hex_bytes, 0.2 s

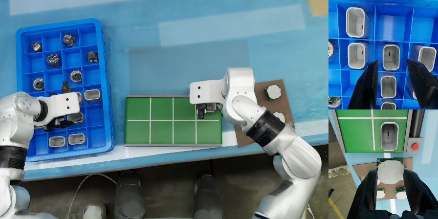R 123 743 161, 0 100 -1, 1 1 100, 33. L -268 779 139, 32 94 6, 20 0 -98, 37. Camera 859, -3 98 19, 100 3 0

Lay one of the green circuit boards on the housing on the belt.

8257FB81380D7EF802BB57F780982D800800800904
